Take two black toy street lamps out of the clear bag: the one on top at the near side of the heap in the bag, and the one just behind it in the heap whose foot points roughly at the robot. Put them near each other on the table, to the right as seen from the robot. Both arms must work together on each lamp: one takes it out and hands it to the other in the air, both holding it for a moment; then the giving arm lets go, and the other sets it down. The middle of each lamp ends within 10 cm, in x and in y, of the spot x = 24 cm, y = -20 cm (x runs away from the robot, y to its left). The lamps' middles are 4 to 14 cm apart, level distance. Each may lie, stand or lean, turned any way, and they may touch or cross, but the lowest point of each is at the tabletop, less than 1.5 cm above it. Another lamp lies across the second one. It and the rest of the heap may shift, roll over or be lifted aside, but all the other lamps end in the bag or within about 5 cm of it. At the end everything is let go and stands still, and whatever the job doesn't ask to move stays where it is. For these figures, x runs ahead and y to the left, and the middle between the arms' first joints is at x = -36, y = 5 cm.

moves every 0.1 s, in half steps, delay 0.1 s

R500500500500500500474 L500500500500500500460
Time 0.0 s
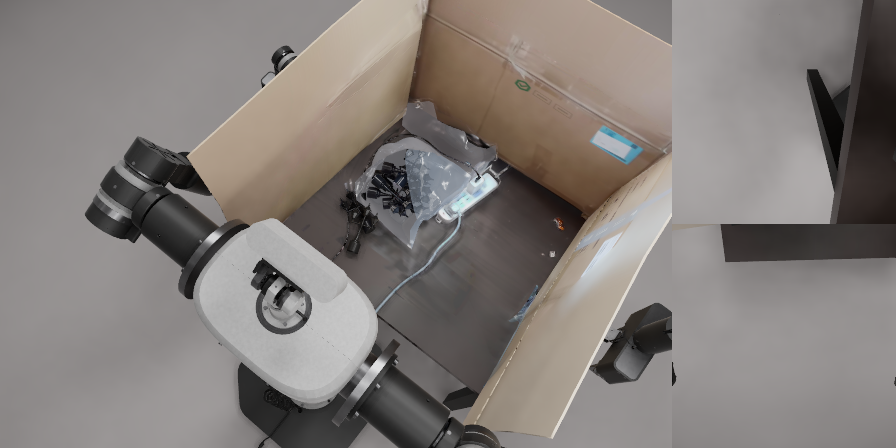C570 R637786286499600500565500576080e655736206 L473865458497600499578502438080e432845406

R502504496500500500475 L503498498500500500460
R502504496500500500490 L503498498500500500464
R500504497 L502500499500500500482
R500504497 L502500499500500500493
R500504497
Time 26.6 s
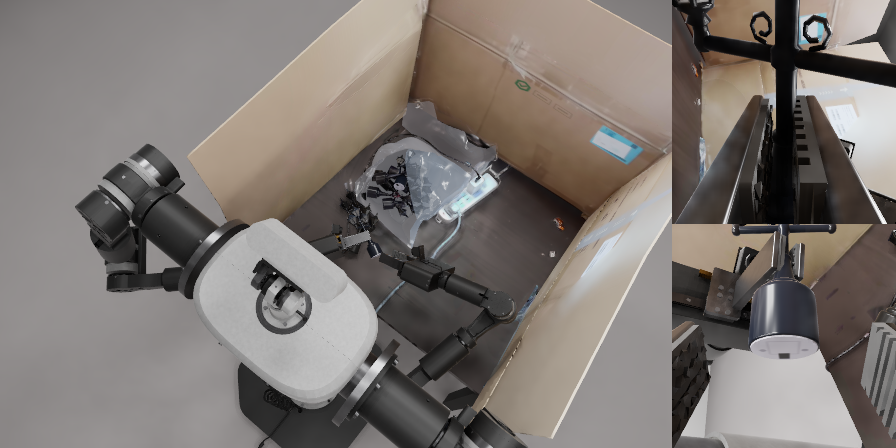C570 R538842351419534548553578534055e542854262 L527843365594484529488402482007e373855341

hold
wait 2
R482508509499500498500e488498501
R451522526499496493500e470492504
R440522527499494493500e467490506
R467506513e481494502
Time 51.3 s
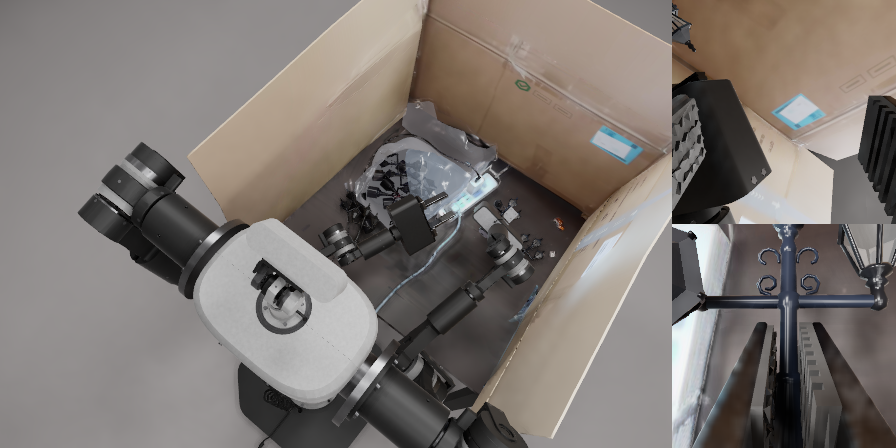C570 R617875385528581551572517433008e546844286 L579845387587487547460427555055e434851324

R497550474486490488492e491510479
R498512491
hold
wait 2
R500500500500500500527
R500500500500500500527
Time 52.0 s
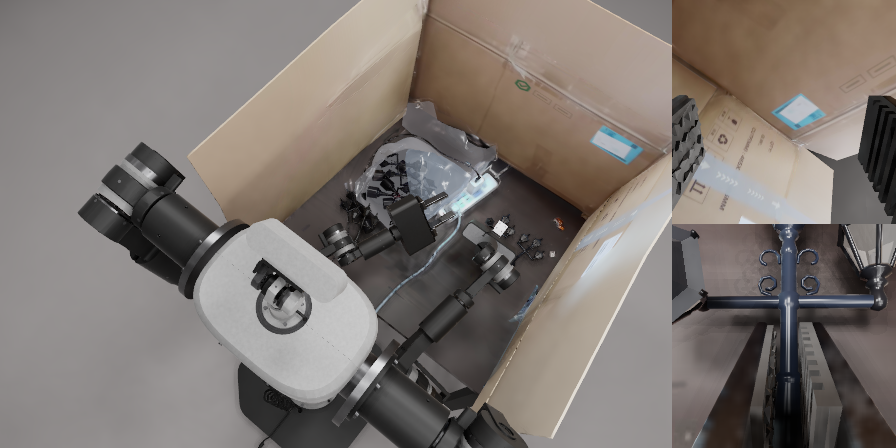C570 R617886379533584544578501438013e543847280 L579845387587487547460427555055e434851324

R500500500500500500516
hold
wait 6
R497478492e499500498
R484428477e495502497
R471394464e493502495
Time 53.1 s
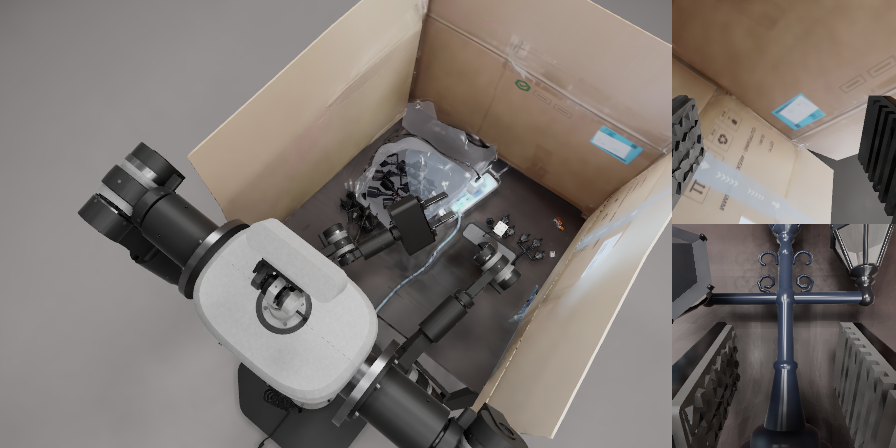C570 R616882378533584543578501438034e543847280 L579845387587487547460427555055e434851324

R474410470e496502495
R490460487e498502497
R499492498
hold
hold
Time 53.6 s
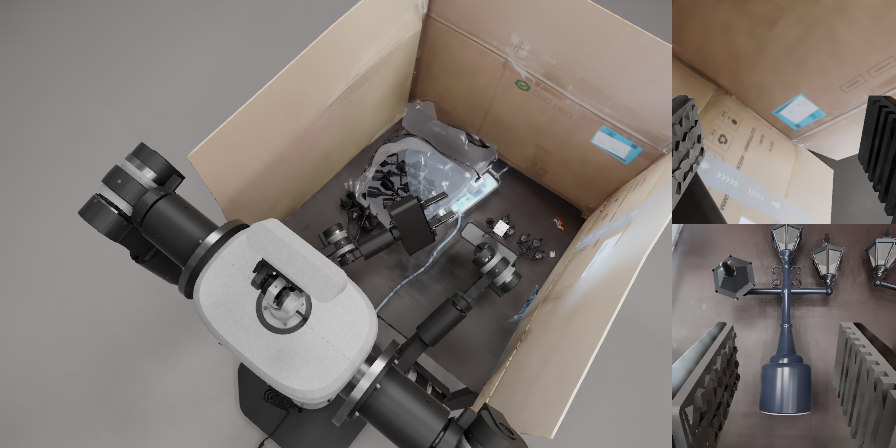C570 R612869373533584543578501438034e543847280 L579845387587487547460427555055e434851324

hold
hold
hold
hold
hold
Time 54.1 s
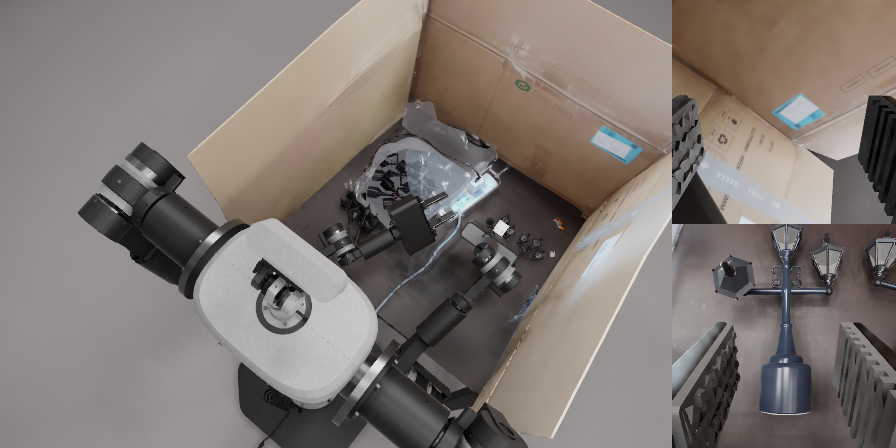C570 R612869373533584543578501438034e543847280 L579845387587487547460427555055e434851324

hold
hold
hold
hold
hold
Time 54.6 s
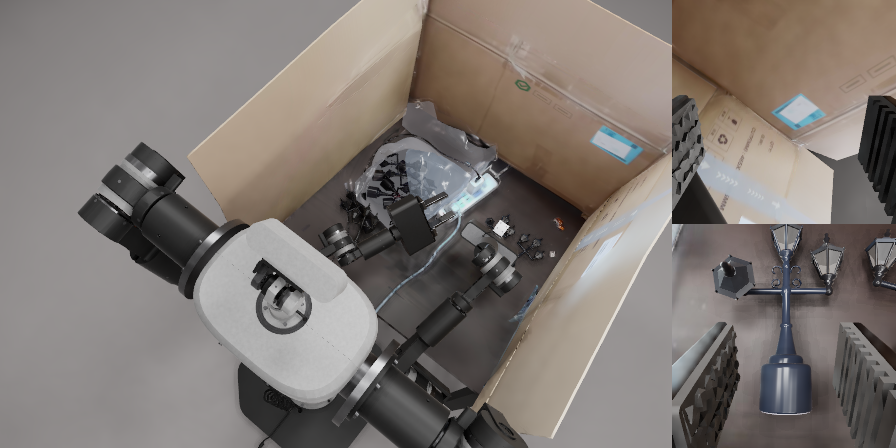C570 R612869373533584543578501438034e543847280 L579845387587487547460427555055e434851324

done
